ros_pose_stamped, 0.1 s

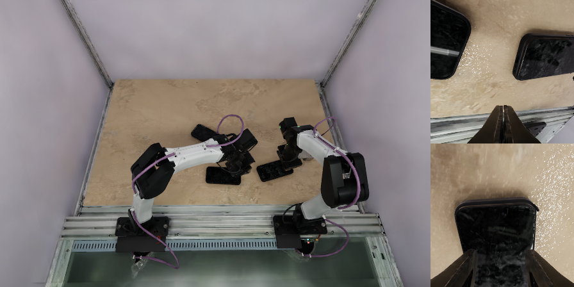R 242 -278 51, -1 -7 -100, -98 -22 2, 38. L 196 -107 94, -3 -47 -88, 43 -80 41, 0. Camera -172 34 970, 49 -1 -87, -1 -100 1
right_pose: {position: {x: 0.2418, y: -0.2781, z: 0.0513}, orientation: {x: 0.780, y: -0.625, z: 0.020, w: 0.031}}
right_gripper: {position: 0.0381}
left_pose: {position: {x: 0.1958, y: -0.1071, z: 0.0936}, orientation: {x: 0.947, y: 0.211, z: -0.066, w: 0.233}}
left_gripper: {position: 0.0000}

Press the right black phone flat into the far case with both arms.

right_pose: {position: {x: 0.2440, y: -0.2745, z: 0.0506}, orientation: {x: 0.797, y: -0.600, z: -0.046, w: -0.041}}
right_gripper: {position: 0.0000}
left_pose: {position: {x: 0.2049, y: -0.1448, z: 0.0769}, orientation: {x: 0.950, y: 0.209, z: -0.073, w: 0.218}}
